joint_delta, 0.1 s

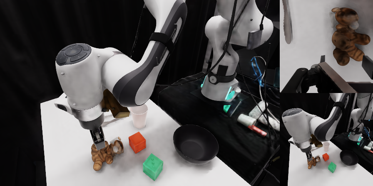R joints 7 35 -6 -100 -12 136 14, 661 -7 126, 1 -18 -98, 5 98 -18, 63. Camera 690 363 556, -41 -71 -57, -86 51 -3

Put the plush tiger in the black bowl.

R489544505525505523482501
